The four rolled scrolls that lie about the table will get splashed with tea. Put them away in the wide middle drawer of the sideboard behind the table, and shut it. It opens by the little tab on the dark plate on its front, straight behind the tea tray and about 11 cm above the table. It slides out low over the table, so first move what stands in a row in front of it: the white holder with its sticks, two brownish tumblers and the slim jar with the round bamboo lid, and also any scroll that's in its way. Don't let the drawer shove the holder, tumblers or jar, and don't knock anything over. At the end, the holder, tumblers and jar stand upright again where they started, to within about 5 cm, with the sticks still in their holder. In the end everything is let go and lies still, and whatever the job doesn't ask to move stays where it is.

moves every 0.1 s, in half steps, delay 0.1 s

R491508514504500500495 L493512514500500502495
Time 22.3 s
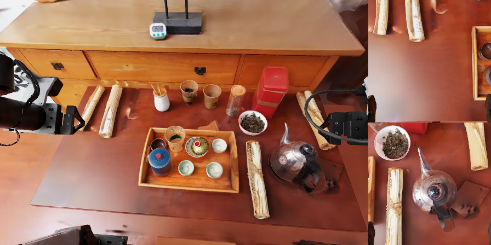C556 R595601312504587550600500492098 L420603324505588546600498493098

R479516529506500500495 L486524531498500502495
R466524546510502499493 L474538549496500504491
R461526552512504499495 L467548560494500506491
R465526550514506499500 L465548558496502506494
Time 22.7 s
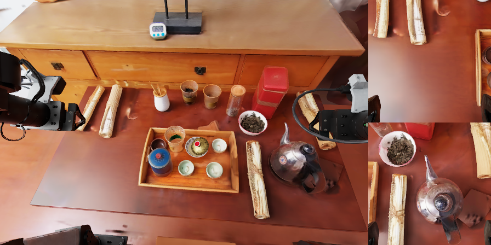C556 R591605318502585553600500495090 L418607329505589545600498493088

R465526550514508499500 L463548558496502506500
R465526550514508499500 L463546558496502508500
R463526554514508499500 L461550562496502508500
R465530556512510499500 L461552562494502508500
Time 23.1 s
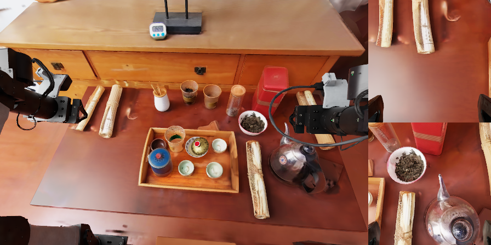C556 R584610328503580560600500496089 L414615340504590544600500493085

R465536558512510499500 L459552560494502508500
R465540558512510499500 L457550562497502510500
R465538558512508499500 L457544564499502510500
R463538560510508499500 L455538566499502510500
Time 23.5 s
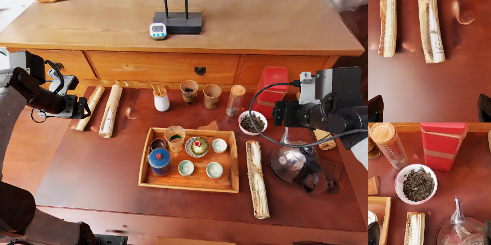C556 R577616339504574567600500495089 L409626350502592540600501492085

R463538560510508499500 L456532570501502510500
R463538560512508499500 L454526576505502512500
R465538558512508499500 L454526576505502512500
R465536558512508499500 L452528575503502512500
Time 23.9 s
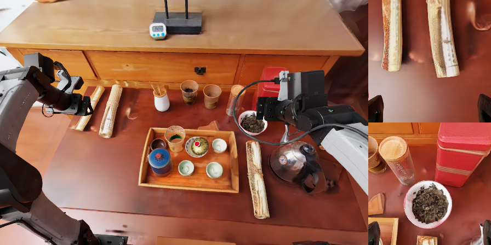C556 R569622350504569572600500494089 L404636360500593536600504491085

R465538560512506497500 L452530575503502510500
R463538560512506497500 L452530577503502512500
R463540558512506497500 L452530577503502512500
R478528537506506498500 L463514556505502510500
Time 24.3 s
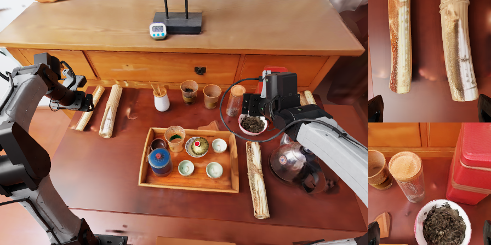C556 R563627359505564577600500494089 L399643369498594534599506490085

R482524531506506498500 L463510550504500508500
R482514535510506499500 L463506550506500508500
R476514539510504499500 L463508550504500508500
R480516533508504500500 L468516540502500508500
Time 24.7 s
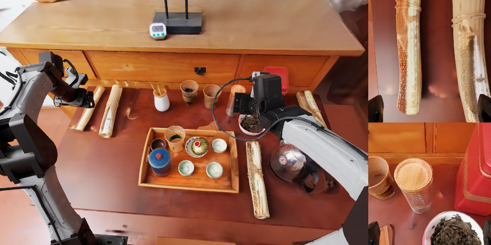C556 R558633366506560580600499493089 L395648378496594534599508490085

R484506531508504500500 L472512535502500508500
R487492525508504502500 L475502527502500508500
R487488525508504502500 L475496527504500506500
R487482527512504501500 L477496523504500506500
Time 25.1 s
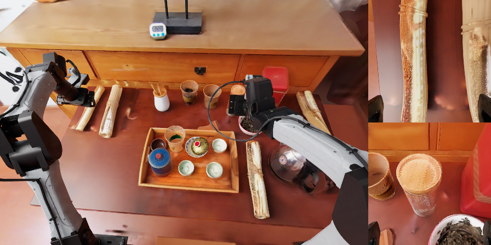C556 R556638369507560580600498492089 L393652382494594533599510489085

R485480529512504501500 L477500523504500506500
R487480527512502501500 L477502521502500506500
R487480529510502503500 L477502523
R487478527510502503500 L477500521
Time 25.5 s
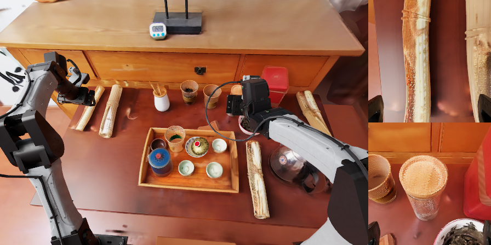C556 R554639371508559581600498492089 L392653384494594533599510489085

R489476523510502501500 L479496515
R491474518510502501500 L481494511
R493472518510502501500 L482492509
R493472516508502502500 L482492509
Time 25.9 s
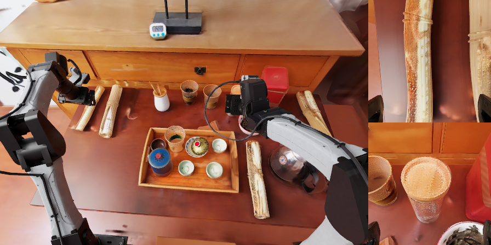C556 R554640372507558581600498492089 L391654385494594532599511489085

R493474516508502502500 L482492509
R493474516508502502500 L482492509
R493474516508502502500 L482492509
R493474516508502502500 L482492509
R493474516508502504500 L484492509
R493474514508502504500 L486494507
R493474514508502504500 L492496506
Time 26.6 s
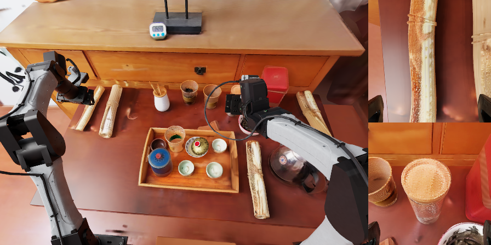C556 R554639372508558581600498492089 L390654386493594533599512489085

R493474514508502502500 L494498506
R493474514508502502500 L496498504
R493474514508502502500 L496500502
R493474514508502502500 L496500502
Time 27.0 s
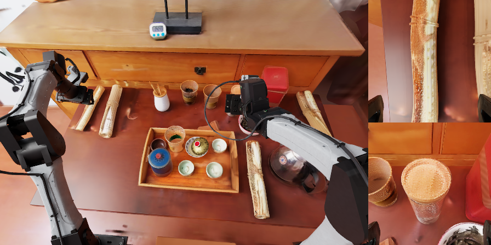C556 R554639372508558581600498492089 L389653386492594534599512489085

R495474516508502504500 L496500502
R495480512506502502500 L496500502
R498488508 L496500502
R498492506
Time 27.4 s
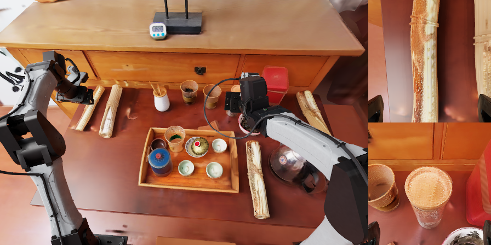C556 R553637373508556583600499491089 L389653386492594534599512489085

R498494506
R498492506
R498492506
R498492506
R496492506
R498494504
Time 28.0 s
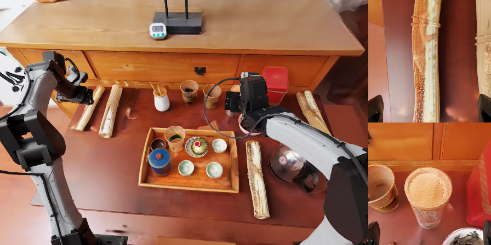C556 R553637373508556583600499491089 L389653386492594534599513489085

R498496504
R498496502
R498496502
R498518504 L492516508
R496540506 L483532515
R499568518 L481558521
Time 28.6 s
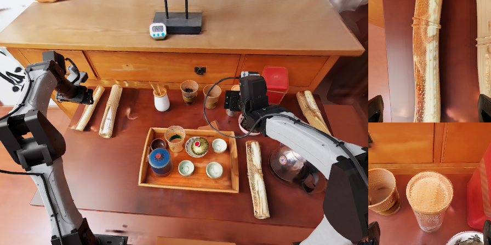C556 R553636375508553584600500491089 L388654387491594534599513490085

R503596522492500498500 L485574523
R507590514490500499500 L495556516498498498500
R509574520492500498500 L503552512
R509550528 L503542516
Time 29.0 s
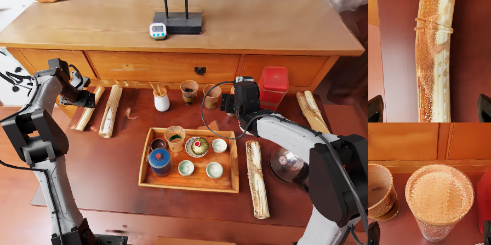C556 R551646380508553584600500491089 L385665391491594534599513490085

R511538525 L503532512
R514524531 L504536508
R514510535 L505532512
R512504533 L503524512
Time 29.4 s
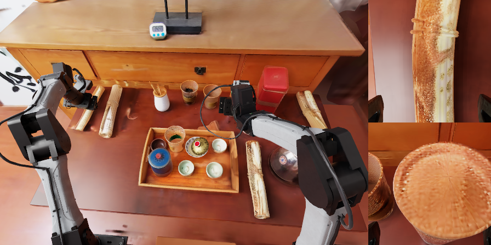C556 R551654383508556583600499491089 L385671393491594534599513490085

R511510527 L505522510
R511510523 L505518510
R513508523 L505514510
R513504517 L504510508
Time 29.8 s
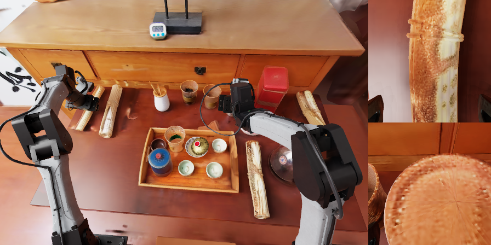C556 R551655387508555583600500490089 L384674394491594533599513490085

R513500513 L506506506
R510498509 L506502504
R510498509 L506500504
R510498507 L506500504
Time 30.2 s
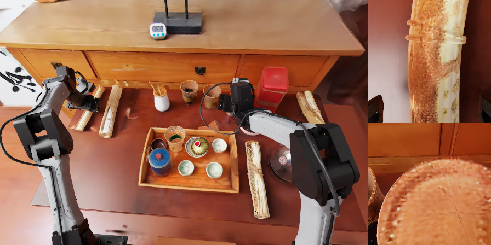C556 R552656388508555583600500490089 L384675394491594533599513490085

R510500507500498500495 L506500502500500500495
R510500507500498500495 L506500502500500500495
R510500507500498500491 L506502502500500500491
R512500507500498500491 L506502502500500500491
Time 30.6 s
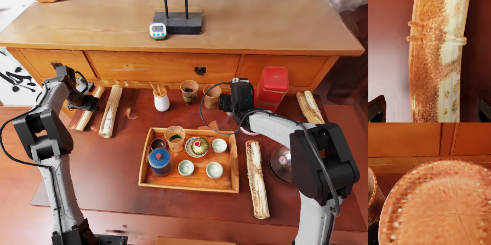C556 R551656388508555583600500490083 L384675394491594534599513490079

R512500507500498498491 L506502502500500498491
R510500505500498498491 L508502502500500498491
R506500504500498498491 L508502502500500498491
R506500504500498500491 L508502502500500498491
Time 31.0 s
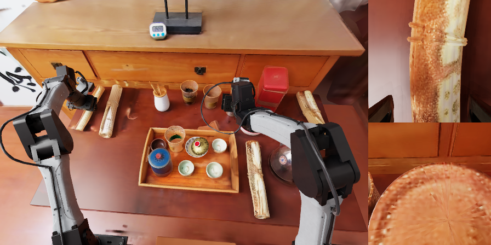C556 R552655388508555583600500490068 L384675395491594534599513490065

R504500504500498500491 L508502502500500498491
R504500504500498500491 L508502502500500498491
R504500504500498500491 L508502500500500498491
R504500504500498500491 L508502500500500498491
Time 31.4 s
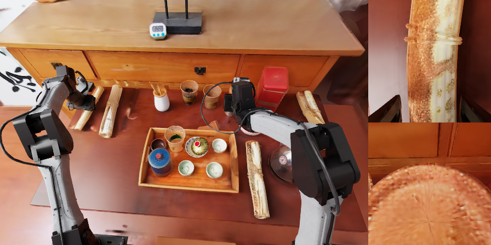C556 R553655388508555583600500490056 L384675395491594534599513490053

R504502504500498500495 L508502500500500498491
R504500502500498500495 L506502500500500498491
R502500502500498498495 L508502500500500498491
R504500502500500498506 L506502500500500500491
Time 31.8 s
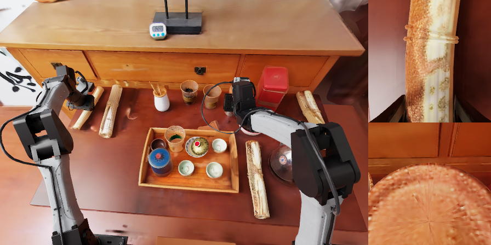C556 R553655388507555583600500491056 L384675395491594534599513490043

R504500502 L506502500500500500495
L508504500498500500495
R504494502 L508504498498500498495
R504488502 L506504498498500498506
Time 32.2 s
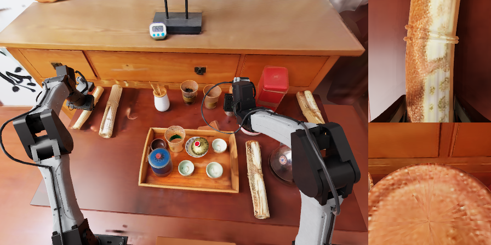C556 R552655389507555583600500491056 L384675395491593534599513490042

R504482502 L506502498
R504482502 L508502500
R504482502 L508502500
R504482502 L508502500
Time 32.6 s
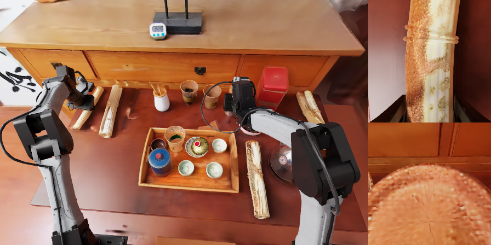C556 R553655388507556583600500491056 L384675395491594534599513490042

R504482502 L506502500
R502482502 L506502500
R502482502 L508502500
R502484502 L508502500
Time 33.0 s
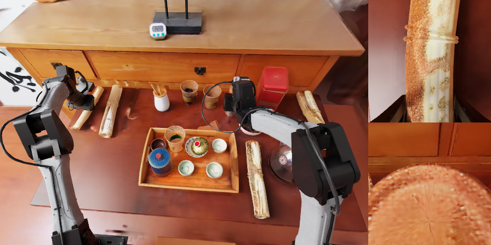C556 R553655388508556582600499491056 L384675395491594534599513490042

R502484502 L508502500
R502484502 L506502498
R502484502 L506502498
R502484502 L508502500
R502484502 L508502498
R500484500 L508502500
R500484500 L508502500
R500486500 L508502500
R498484500 L506502500
R498486500 L506502498
R498484500 L508502500
R500486500 L508502500
R500486500 L508502500
R498486500 L506502498
R498486500 L506502498
R498486500 L506502498
R498486500 L506502498
R500486500 L506502498
R500486500 L506502498
R500468500 L504482498
R498448500 L504462496
R498420500504498502500 L504434492502498500500
R496392500508498504500 L504414492506500500500
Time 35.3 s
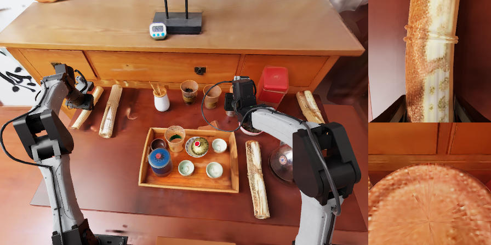C556 R553654388508559581600498491056 L384673394491594532599512490042

R496364496510496507500 L502390468510500499500
R495350488510494509500 L500356456520500501500
R501362478509492510500 L499354434520500501500
R504382470507492510500 L494370424520500501500
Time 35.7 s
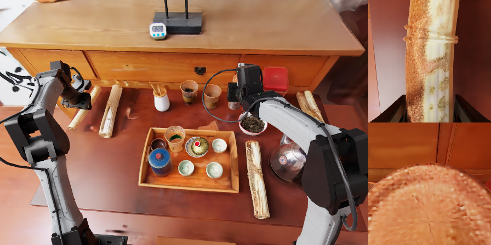C556 R553637386506559581600499493056 L385664388492595531599512490042

R508402464505490510500 L498406418516502499500
R503436474502492508500 L503448436508502498500
R510444467502490506500 L506470430504504498500
R522450459500490504500 L508480421504504498500
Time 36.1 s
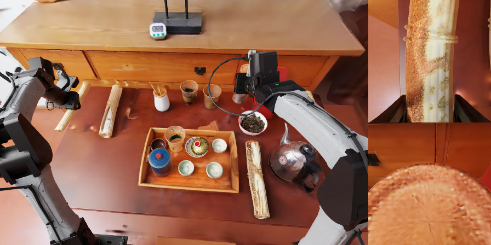C556 R555624382503558582600503495056 L383651378490592537599514493042

R533446446500488504500 L507476406504504498500
R526458453500490502500 L502466430508504500500
R530480452496488500500 L502470430508504500500
R536502452492488500500 L506486424506506500500
